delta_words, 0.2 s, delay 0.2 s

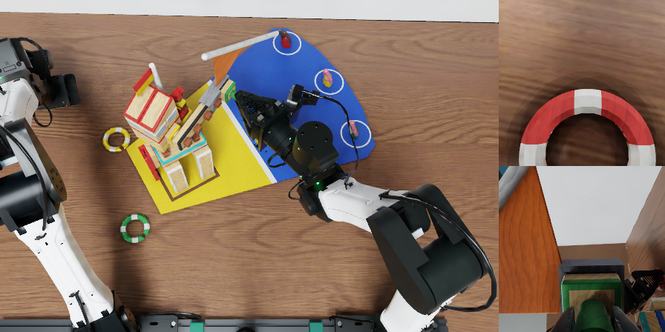R 6 696 400, -68 1 73, 0 100 -1, 18. L -426 876 506, -10 87 48, 98 0 22, 88. Camera 893, 3 93 36, 100 -3 0

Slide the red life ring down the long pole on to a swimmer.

R tipaway 0 close 2 L right 0 tipaway 0 close 61
